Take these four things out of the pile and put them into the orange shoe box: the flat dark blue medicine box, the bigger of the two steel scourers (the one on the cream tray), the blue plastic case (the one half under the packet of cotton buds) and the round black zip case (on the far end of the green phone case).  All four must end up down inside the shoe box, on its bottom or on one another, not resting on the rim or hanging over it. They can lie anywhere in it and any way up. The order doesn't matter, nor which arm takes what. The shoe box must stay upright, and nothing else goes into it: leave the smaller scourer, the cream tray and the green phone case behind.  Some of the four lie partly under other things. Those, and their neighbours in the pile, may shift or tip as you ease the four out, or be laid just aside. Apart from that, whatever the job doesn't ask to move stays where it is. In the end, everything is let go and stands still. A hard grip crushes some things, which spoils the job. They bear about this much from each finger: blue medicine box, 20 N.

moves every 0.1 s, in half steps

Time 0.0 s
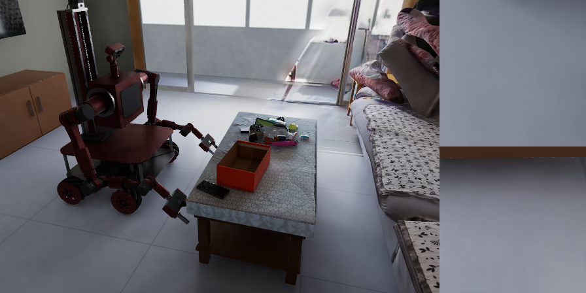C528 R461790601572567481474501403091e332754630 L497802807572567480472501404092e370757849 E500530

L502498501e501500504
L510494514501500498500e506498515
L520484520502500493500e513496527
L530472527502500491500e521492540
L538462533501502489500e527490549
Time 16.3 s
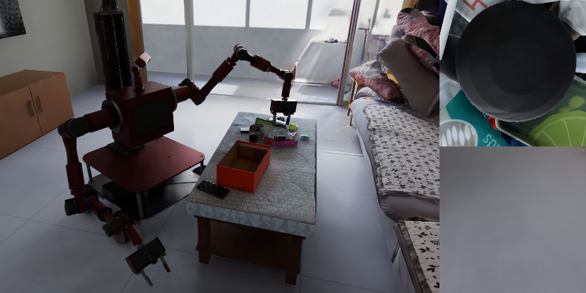C528 R435790498555567451433501426091e333754583 L596704719491599487406487467092e532597735 E540542

L500510498
L500510498
L500508500
L500508500
L498506500
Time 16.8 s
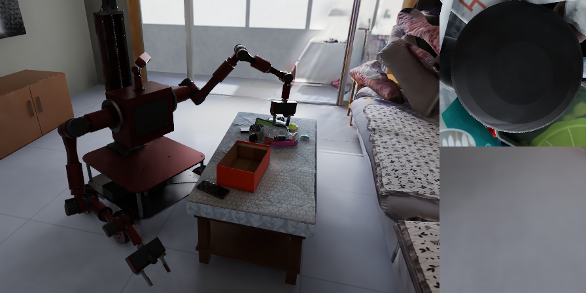C528 R435790498555567451433501426091e333754583 L596706719491599487406487467092e533598734 E540542

L498506498
L500506498
L500506500
L500506500
L500506500
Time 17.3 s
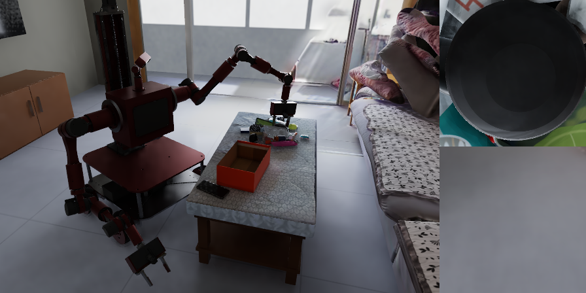C528 R435790498555567451433501426091e333754583 L596708719491599487406487467092e533598734 E540542

L500506498
L500506498
L500506500
L498506500
L498506498
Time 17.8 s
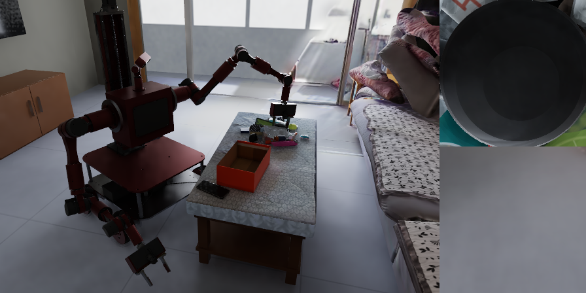C528 R435790498555567451433501426091e333754583 L596709719491599487406487467092e533599734 E540542

hold
hold
hold
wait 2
L500500500500500500493
L500500500500500500493
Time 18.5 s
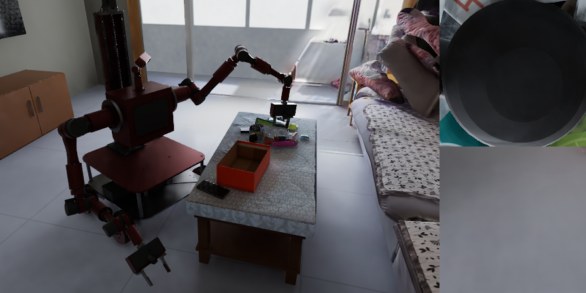C528 R435790498555567451433501426091e333754583 L596709719491599487406488467087e533599734 E540542

L500500500500500500487
L500500500500500500487
L500502500500500502487
L500500500500500500487
L500500500500500500487
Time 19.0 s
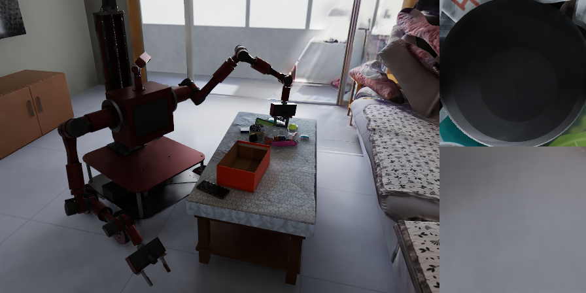C528 R435790498555567451433501426091e333754583 L596710718491599487406487467075e533599734 E540542

L500500500500500500493
L500502500500500500493
L500500500500500500493
hold
hold
hold
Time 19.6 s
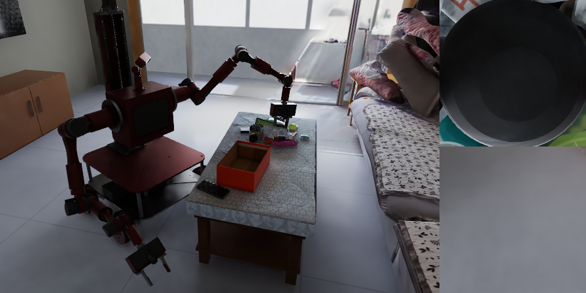C528 R435790498555567451433501426091e333754583 L596710718491599487406487468075e533598734 E540542

L502470502e492492500
L504402504e474468503
L500354508e460452505
L496374510e464460505
L496444506e484482502
